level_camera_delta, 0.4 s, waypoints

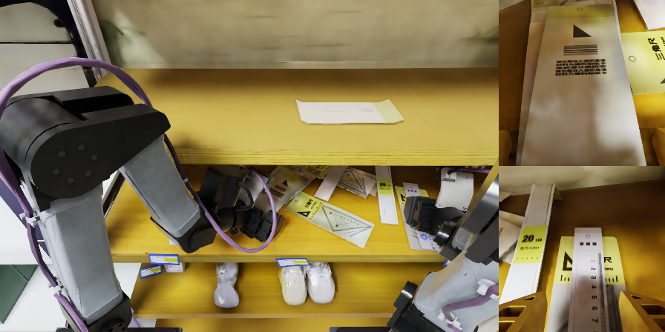R 375 474 420, 14 46 88, 99 1 -16, 45. L 20 511 448, 54 54 64, 77 0 -64, 92. Camera 526, -1 65 76, 100 1 0

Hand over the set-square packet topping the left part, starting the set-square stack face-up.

R504492500502502500501 L502495501502500497501
